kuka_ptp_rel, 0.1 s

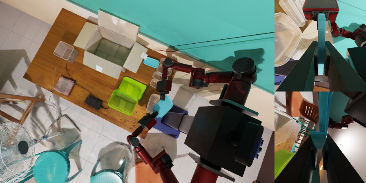R joints 134 -100 83 44 86 -96 -26, 333 -96 180, -31 95 -3, -40 -11 91, 8. L joints -111 -102 115 -78 -73 88 6, 337 31 197, -36 -89 -26, -40 -10 91, 7. Camera 484 56 1305, 5 -11 -99, -91 -42 0

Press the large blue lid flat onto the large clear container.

R: GRIP(0.0)
L: PTP_REL {A1 -0.03, A2 0.00, A3 0.00, A4 0.05, A5 -0.02, A6 0.01, A7 0.04}
L: GRIP(0.0)
